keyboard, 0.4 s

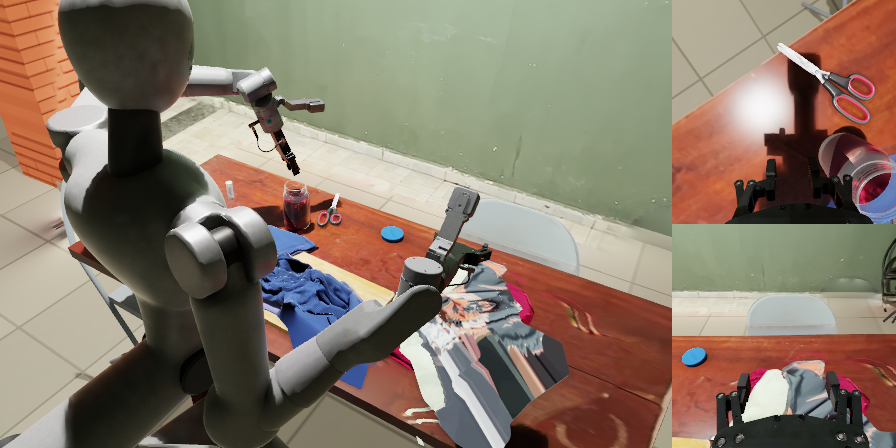R 245 652 826, 47 30 83, 87 1 -50, 70. L -123 758 1301, 30 95 11, 45 -4 -89, 30. Camera 891, 0 59 81, 100 0 0

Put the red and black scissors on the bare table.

L> d66 f41 s35 q19 j5 x1
